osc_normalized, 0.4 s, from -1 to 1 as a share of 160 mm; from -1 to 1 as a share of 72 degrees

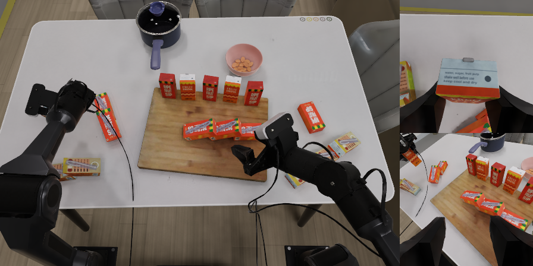R 256 -113 248, 56 58 -59, 61 -77 -18, 55. L 393 395 147, 25 56 -79, 97 -20 16, 48. Camera -9 -1 863, 43 0 -90, -1 -100 0

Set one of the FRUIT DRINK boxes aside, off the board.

[0.000, 0.000, 0.000, 0.000, 0.000, 0.000, -0.34, 0.071, 0.043, -0.448, 0.035, 0.100, 0.033, -0.06]
